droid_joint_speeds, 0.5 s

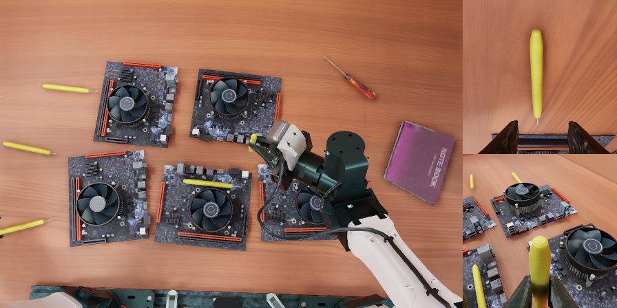R joints 15 84 32 22 -41 -19, 324 -47 155, 47 81 -36, 86 -50 -2, 10. L joints 63 101 65 -62 13 -40, 149 475 73, 14 -23 -96, 96 27 7, 33. Camera 148 1 863, 21 0 -98, 4 -100 1

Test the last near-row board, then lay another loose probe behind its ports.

[0.00, 0.00, 0.00, 0.00, 0.00, 0.00, 1.00, 0.01, 0.21, -0.01, 0.04, 0.00, 0.01, 0.62]
